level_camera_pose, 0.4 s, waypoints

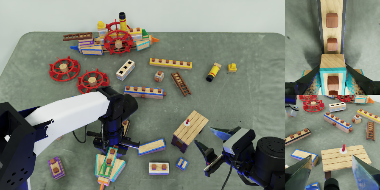R 175 544 237, -54 45 71, 80 0 60, 57. L -97 679 234, -6 97 -25, 97 0 -25, 31. Camera 715, 0 82 57, 100 0 0
R544636309446545571580500560057 L476670308494597475597500475031

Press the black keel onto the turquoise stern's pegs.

L476671309494597475597500475000
